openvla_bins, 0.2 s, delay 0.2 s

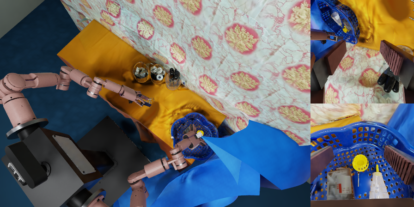R 305 185 1261, 62 -17 77, 51 83 -22, 81. L -43 -10 1206, 76 34 55, -27 -61 75, 57. Camera 1365, 0 -27 -96

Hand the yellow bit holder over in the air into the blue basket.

128 127 121 128 128 128 254 128 128 128 128 128 128 183
